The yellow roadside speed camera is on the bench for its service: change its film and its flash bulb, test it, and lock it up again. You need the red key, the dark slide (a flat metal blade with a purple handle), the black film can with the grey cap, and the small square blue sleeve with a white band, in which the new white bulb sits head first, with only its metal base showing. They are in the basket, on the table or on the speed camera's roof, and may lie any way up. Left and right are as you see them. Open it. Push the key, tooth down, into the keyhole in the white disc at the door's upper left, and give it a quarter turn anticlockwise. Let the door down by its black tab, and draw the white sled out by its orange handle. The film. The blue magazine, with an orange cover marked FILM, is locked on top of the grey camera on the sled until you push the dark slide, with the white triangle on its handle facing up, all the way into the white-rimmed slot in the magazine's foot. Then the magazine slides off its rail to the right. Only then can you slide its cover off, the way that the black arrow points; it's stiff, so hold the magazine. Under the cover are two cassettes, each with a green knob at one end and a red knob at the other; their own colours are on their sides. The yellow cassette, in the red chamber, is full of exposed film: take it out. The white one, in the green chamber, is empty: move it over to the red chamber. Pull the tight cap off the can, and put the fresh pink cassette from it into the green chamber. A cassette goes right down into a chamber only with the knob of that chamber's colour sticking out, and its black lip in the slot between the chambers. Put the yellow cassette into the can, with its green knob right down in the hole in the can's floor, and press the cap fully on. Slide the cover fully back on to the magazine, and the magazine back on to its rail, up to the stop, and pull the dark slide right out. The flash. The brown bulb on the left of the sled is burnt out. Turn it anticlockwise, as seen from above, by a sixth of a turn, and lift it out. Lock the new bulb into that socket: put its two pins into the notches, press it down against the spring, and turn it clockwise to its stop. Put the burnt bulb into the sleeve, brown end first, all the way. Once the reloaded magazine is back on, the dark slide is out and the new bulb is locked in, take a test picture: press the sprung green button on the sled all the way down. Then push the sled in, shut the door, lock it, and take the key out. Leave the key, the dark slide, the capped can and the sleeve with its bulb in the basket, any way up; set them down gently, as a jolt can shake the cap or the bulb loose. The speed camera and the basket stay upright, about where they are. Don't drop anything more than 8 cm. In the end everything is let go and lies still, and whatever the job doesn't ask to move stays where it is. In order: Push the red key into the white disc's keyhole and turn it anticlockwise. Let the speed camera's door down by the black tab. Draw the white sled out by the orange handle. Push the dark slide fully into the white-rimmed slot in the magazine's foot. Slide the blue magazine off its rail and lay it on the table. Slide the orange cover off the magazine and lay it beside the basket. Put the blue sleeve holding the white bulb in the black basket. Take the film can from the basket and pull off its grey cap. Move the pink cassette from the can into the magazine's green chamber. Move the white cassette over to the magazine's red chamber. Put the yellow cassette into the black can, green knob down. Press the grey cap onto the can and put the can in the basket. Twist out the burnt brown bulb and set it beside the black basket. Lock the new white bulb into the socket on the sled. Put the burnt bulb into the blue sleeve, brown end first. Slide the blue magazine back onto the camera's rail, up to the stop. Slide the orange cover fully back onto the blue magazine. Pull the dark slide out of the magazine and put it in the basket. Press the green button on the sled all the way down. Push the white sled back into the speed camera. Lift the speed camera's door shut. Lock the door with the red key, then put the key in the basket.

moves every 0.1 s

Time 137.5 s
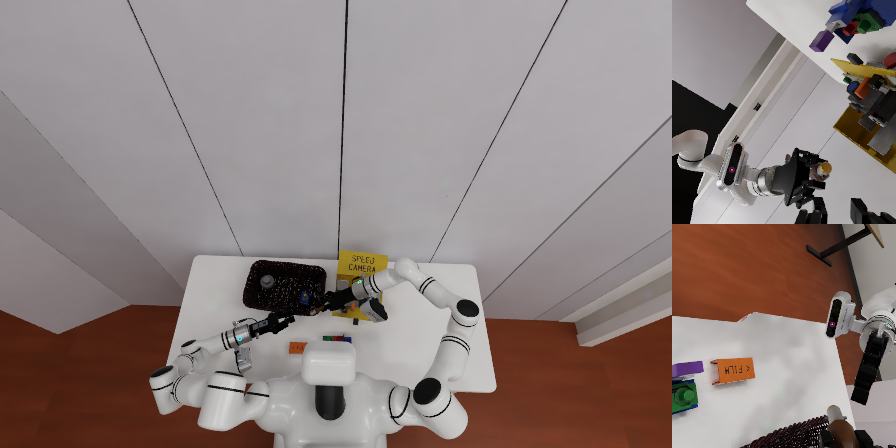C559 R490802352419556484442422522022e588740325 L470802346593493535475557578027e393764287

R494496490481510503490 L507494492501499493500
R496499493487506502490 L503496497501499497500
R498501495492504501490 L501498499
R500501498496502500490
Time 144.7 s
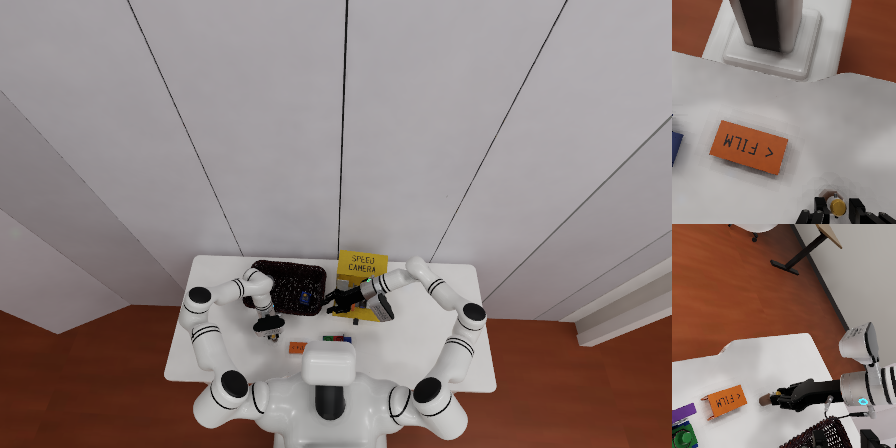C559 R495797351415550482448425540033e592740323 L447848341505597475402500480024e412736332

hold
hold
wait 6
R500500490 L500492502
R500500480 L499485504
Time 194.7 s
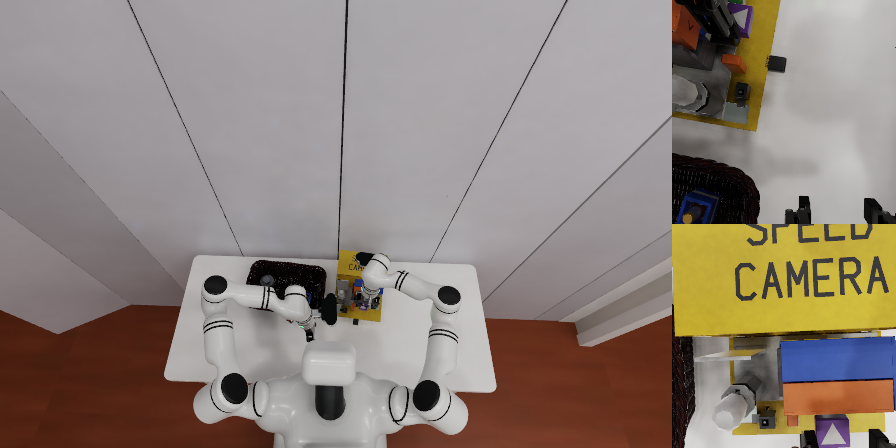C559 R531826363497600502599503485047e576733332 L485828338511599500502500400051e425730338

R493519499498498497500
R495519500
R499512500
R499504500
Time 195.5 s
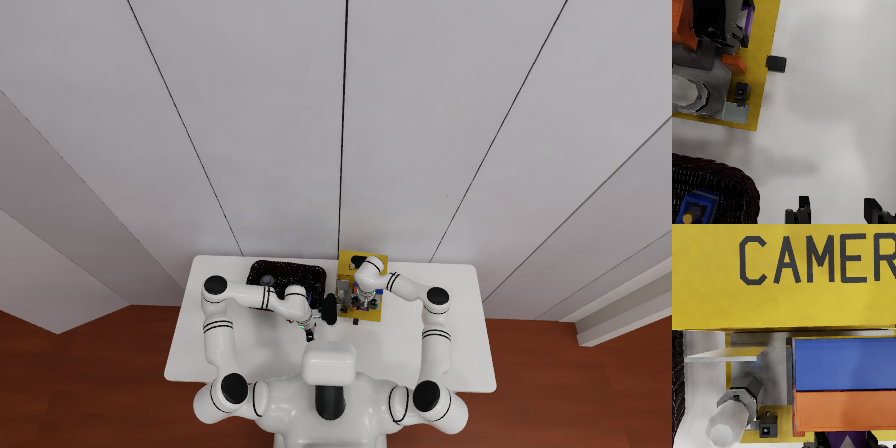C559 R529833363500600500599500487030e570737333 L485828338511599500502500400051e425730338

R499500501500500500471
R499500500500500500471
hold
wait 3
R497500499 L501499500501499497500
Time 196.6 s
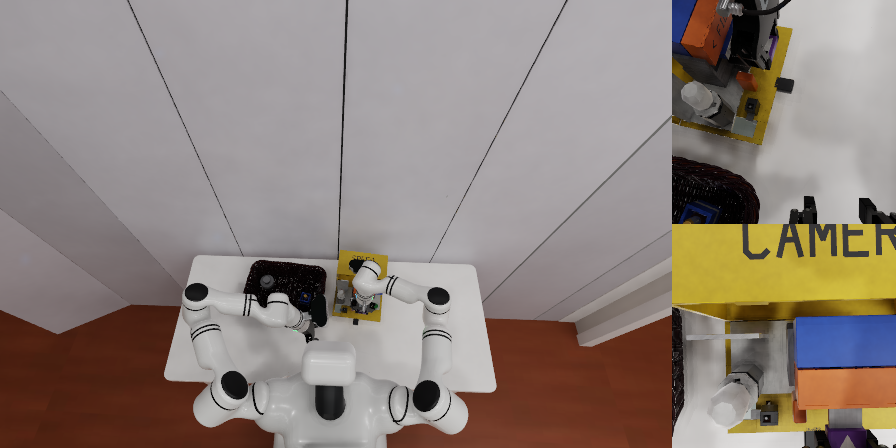C559 R528833358502600501599498487030e571737332 L488827338532594506510504401042e411733331

R494500469 L504495503506490476500
R495500472 L502495503505490476500
R496499476 L503495503504490475500
R496496485498505504490 L503496502503490475500e470516447
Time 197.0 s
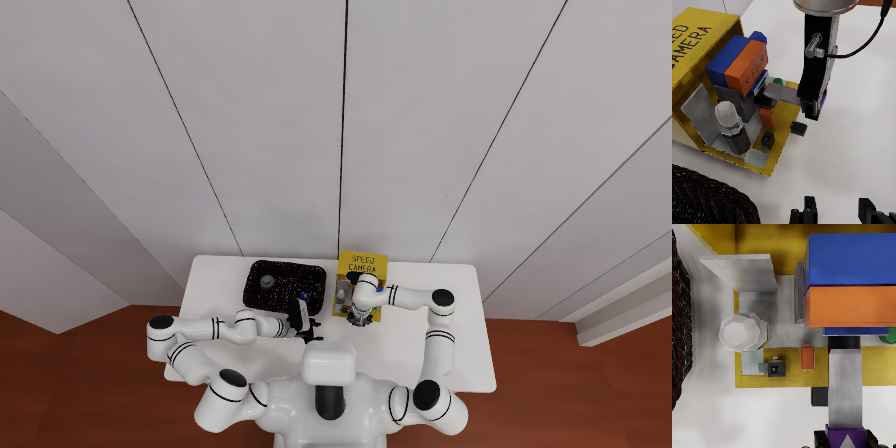C559 R525833348499600499599501486030e575738331 L491824339563576518523504403041e392740313

R498493492496510506490 L502496502502490475500e482504467
R493487494492518511490 L504495501500491474500
R489483492488523514490 L505490506502492473500
R490482492486525514490 L508483509505493472500
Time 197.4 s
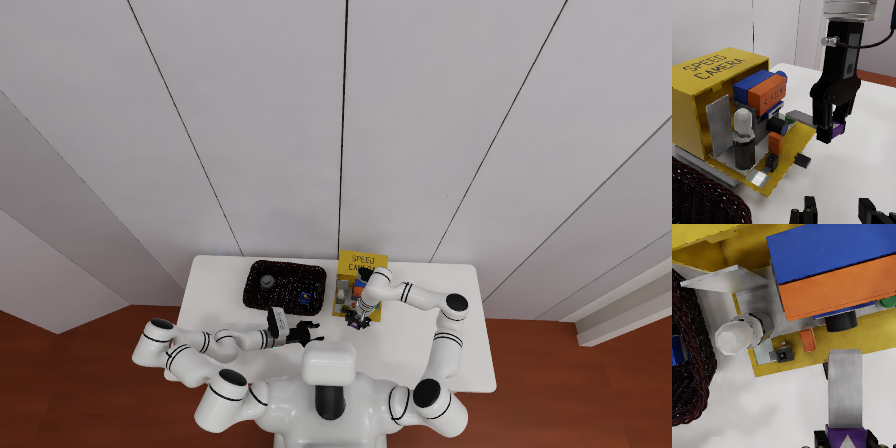C559 R520826345480597490591515460030e582739328 L491823339583549527534493406041e391741310

R489482492484525513490 L513483498504496472500
R489482492482524512490 L515485491502497472500
R489482491481524512490 L514487488502497472500
R489482490479523511490 L515486487501498472500
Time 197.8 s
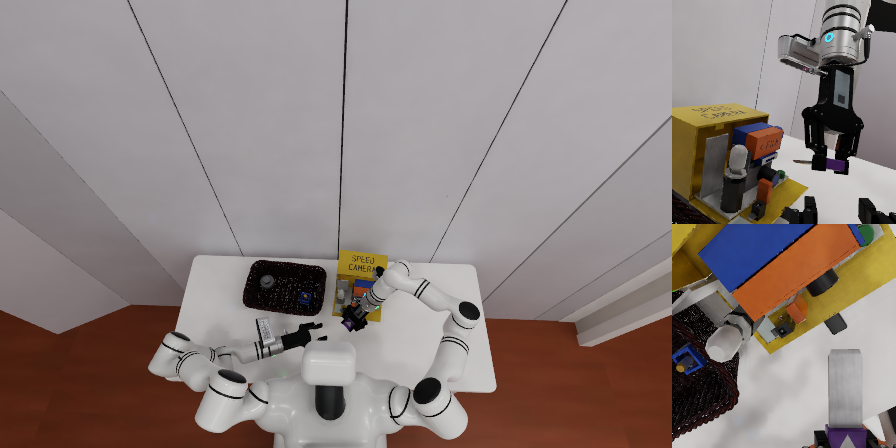C559 R513818342456587478568516428030e588742324 L495818337594513532535481408041e397757306

R489482490478521510490 L515487487500499472500
R486481490477520510490 L513487489501500476500
R485480489475519510490 L513489489501501481500
R487481490475517509490 L510492493500501487500
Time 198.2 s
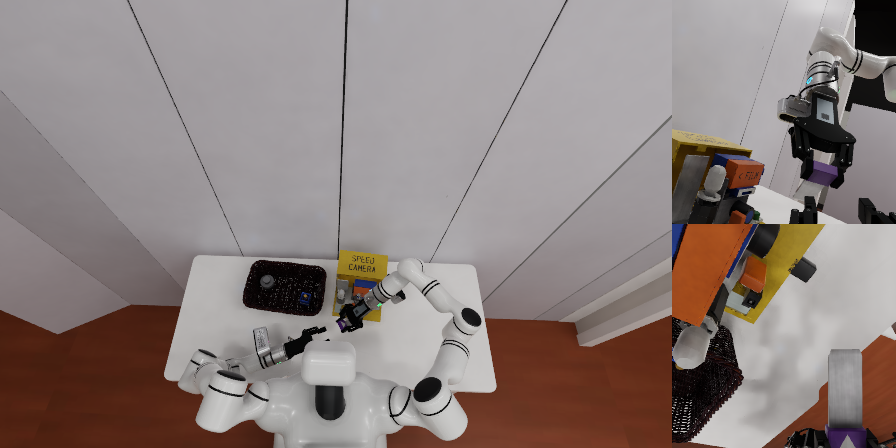C559 R507810339436569468542497410030e589746322 L498814333593485533528472408041e410774300

R487481490475515508490 L507494495500500492500
R488484491478512506490e492515496 L504497498500500496500
R490487492482509505490e492513496 L502499500
R494493493488505503490
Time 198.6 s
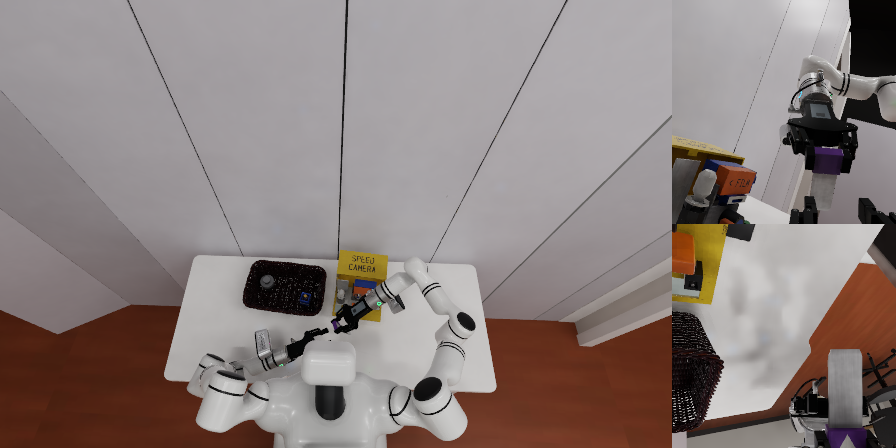C559 R503804337424553462529475408030e586751321 L499813332593481532526470408041e415778298

R497495496492503502490
R499496498496501501490
R500498499
hold
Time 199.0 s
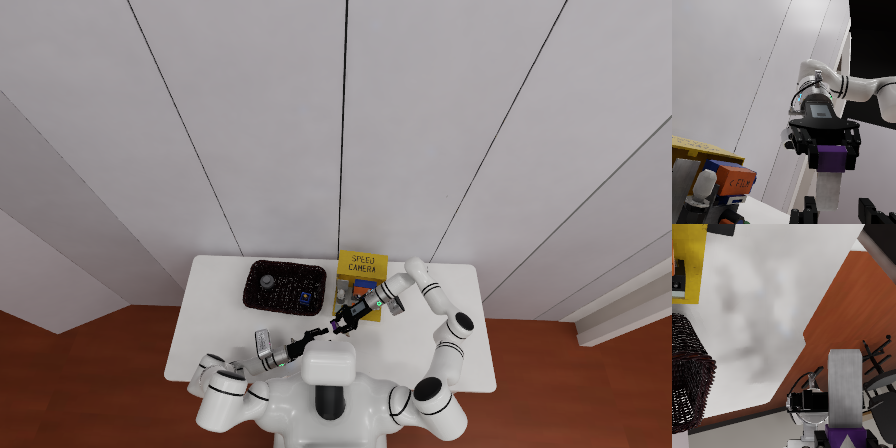C559 R502804336423551461527471408030e585752321 L499813332593481533526470408041e415778298

hold
hold
hold
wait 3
L505496502
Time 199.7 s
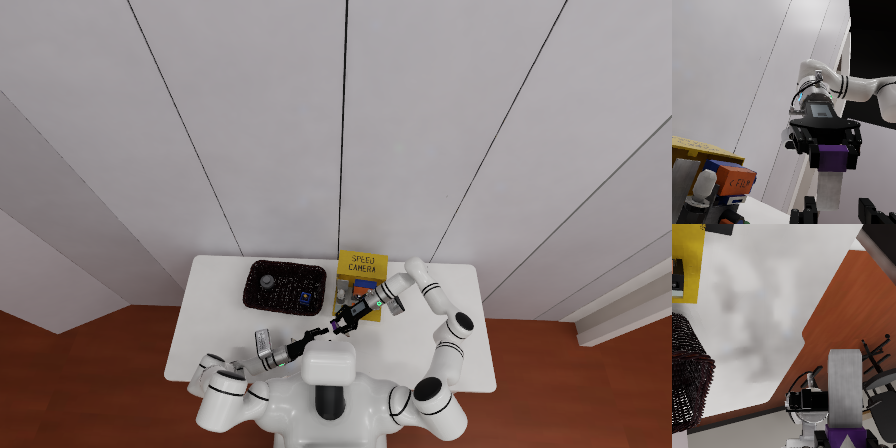C559 R502803336423550460528470409030e585752321 L500812333593480532526470408041e415777298

L510493505500500499500
L515490509
L519489511500500498500
L517492509
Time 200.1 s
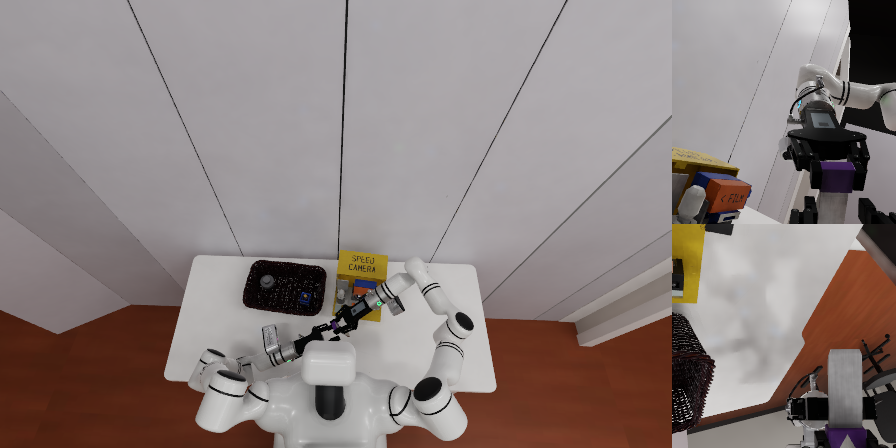C559 R502803336423550460528470409030e585752321 L506809336592478532525469408041e415776301

L517495507
L510497504
L503499502
L500500500500500500460
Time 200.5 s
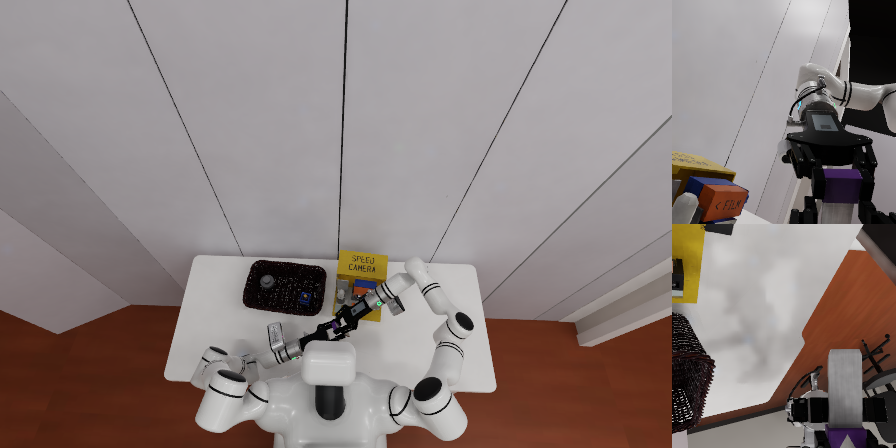C559 R502803336423550460528470409030e585752321 L510807337592478532525469408041e417776303

L500500500500500500460
L500501500500500500473
L500501500500500500476
L500500500500500501476
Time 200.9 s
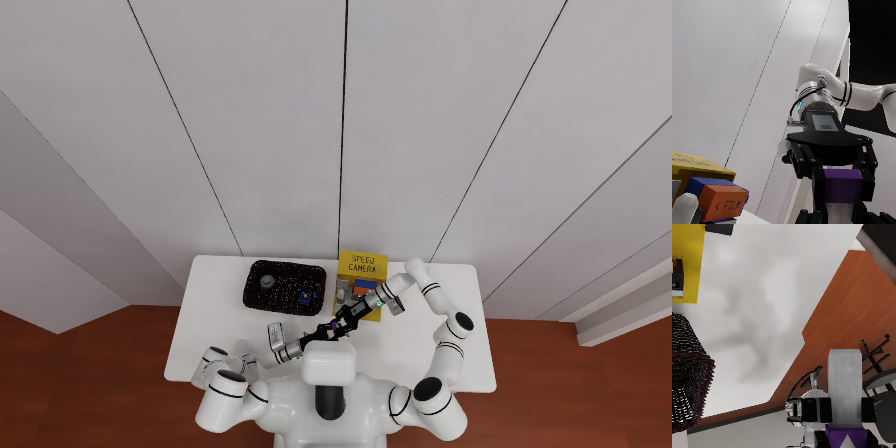C559 R502803336423550460528470409030e585752321 L510807337592478532525469408026e417776303

L500500500500500501476
hold
hold
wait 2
R500500500500500500514
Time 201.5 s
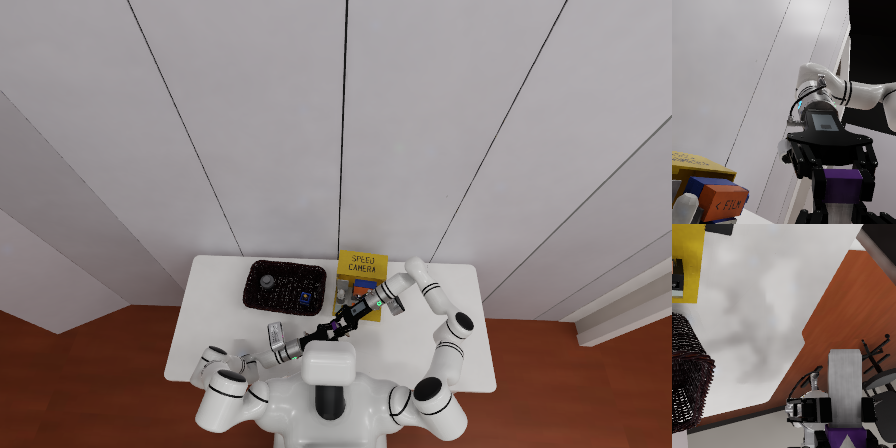C559 R502803336423550460528470409030e585752321 L510807337592479532525469408026e416776303

R500500500500500500512
R500500500500500500510
hold
hold
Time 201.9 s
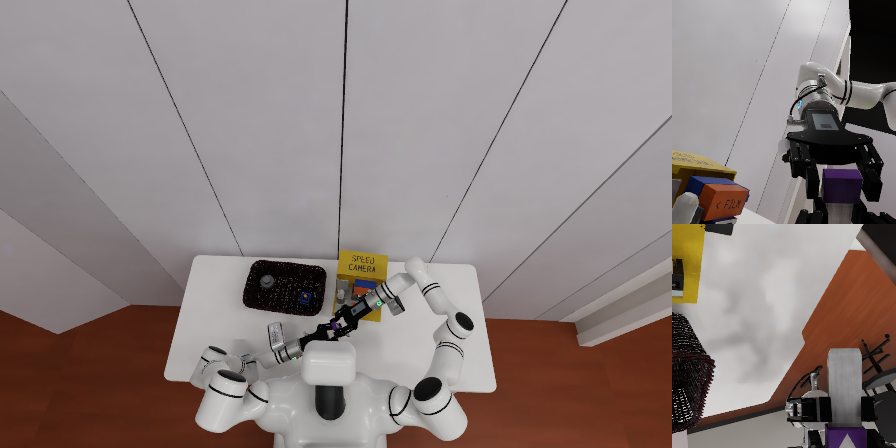C559 R502803336423550460528470409041e585751321 L510808337592479532525469408026e415776303

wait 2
R506496503 L499500485
R512492507 L498500470
R517495511508500499500 L491503478506497510490
R519500518516500498500 L486503489512495519490
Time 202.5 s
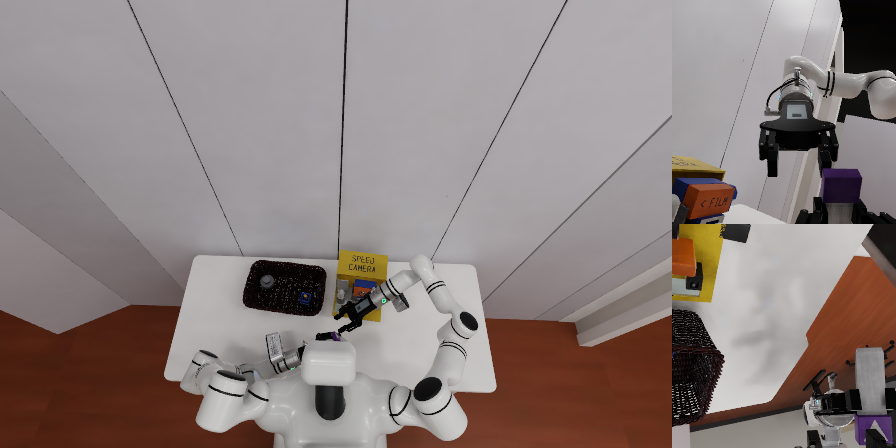C559 R507801338424553463529477407042e589749320 L508807329593484533530480407026e409773300

R520507511522496496460 L475505511515493524490
R518513512528495494460 L473506516516493527490
R517515511529494493471 L472506519516495529490
R518515511528494491491 L473506517515497529490
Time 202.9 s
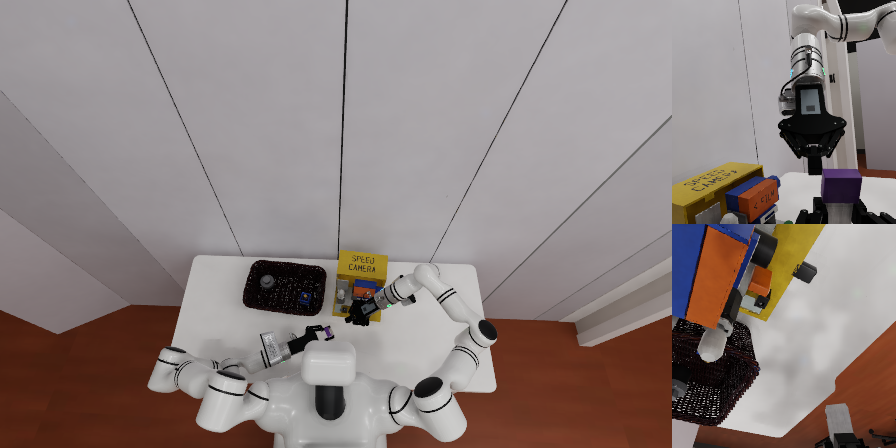C559 R512805342431569479535507407000e598747315 L501807334592505539538513408026e394760299

R518515511527492490500 L472506518516499529490
R518515511526491489500e513497489 L473506515515500529490e477467481
R518515511526490487500e509498492 L472506516514502530490e481470479
R517514510525489487500 L472508513513503530490
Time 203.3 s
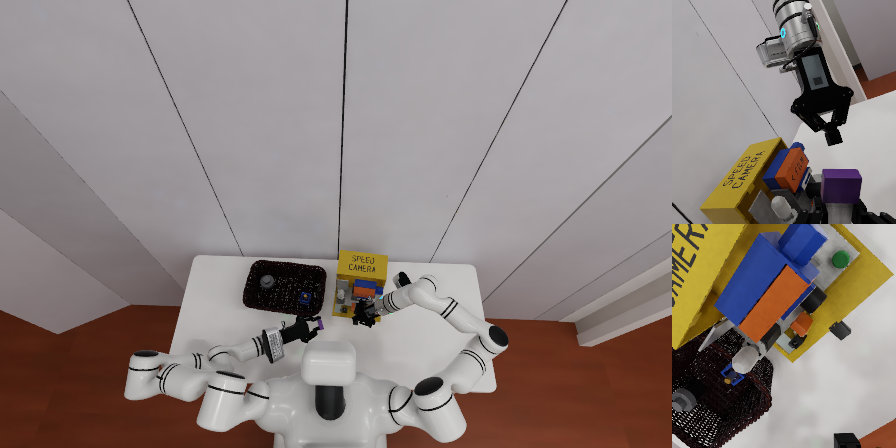C559 R520811346448585503554535423000e603744310 L490807344584533544520555419026e384745293

R517514510524488486500 L472508514513505530490
R517514510523488484500 L474507512511507529490
R515512511522488483500 L474506513510509529490
R514511512521487482500 L474506513510510530490
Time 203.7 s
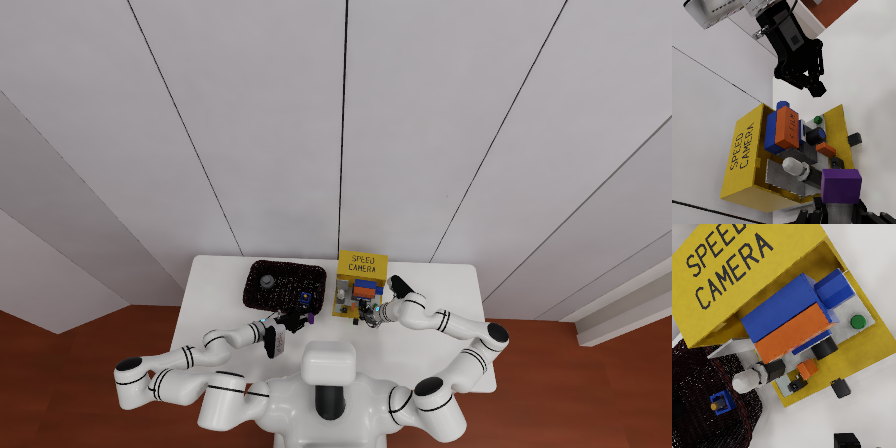C559 R527817350468592524575540447000e603743311 L481809350570557544485571431026e381739289

R514513514520485482500 L475505514510512530490
R514514517520484482500 L476503515509513529490
R515516522520482483500 L476500518509515529490
R514516526520480484500 L477498519508517528490
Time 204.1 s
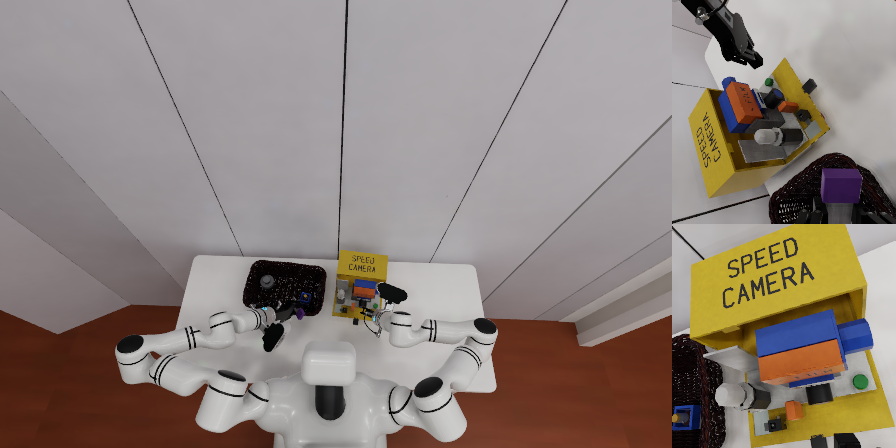C559 R534824358484588544594527479000e599746314 L471811356550576540443564449026e384730301

R516518529519481484500 L477498519506518528490
R516519528517482484500 L476498521505518528490
R513515524514485487500 L477497521503519527490
R510512519511488489500 L478496520501519526490
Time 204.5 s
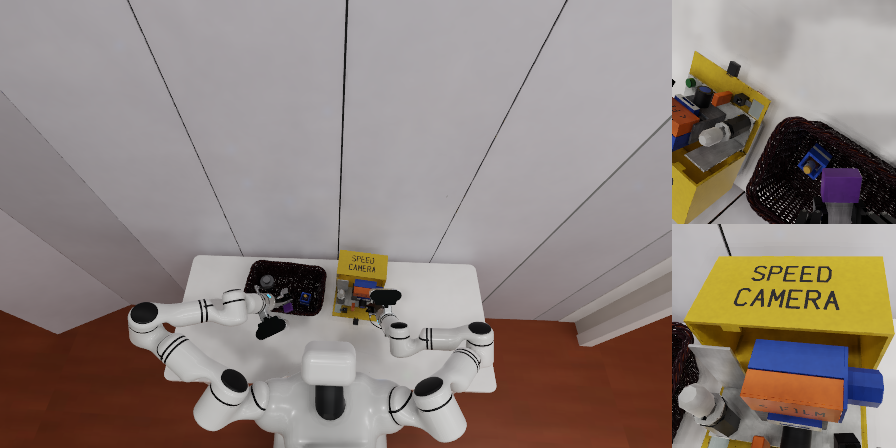C559 R540830367490580559599509505000e599749312 L462812362530589535413541471026e391717315

R507509513507492492500 L480496519499519524490e524487528
R503506507504496495500 L482498517497520523490e525495526
R501502503502498498500 L485509514496516519490
L490515514496513515490
